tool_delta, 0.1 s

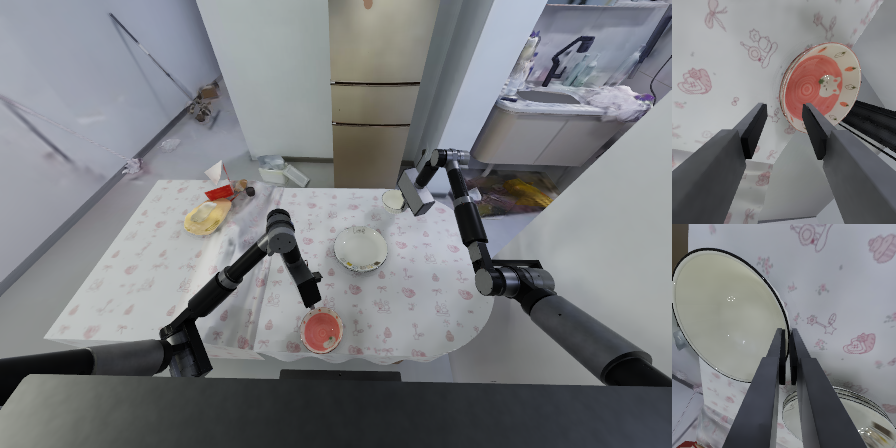R 262 678 624, -8 97 22, 31 24 -92, 3. L -86 656 242, 14 96 -25, 48 -29 -83, 30. Base. Camera 775, -1 78 63, 100 1 0

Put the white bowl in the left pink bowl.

R500500500500500500497 L484483498491506486501 B500500498
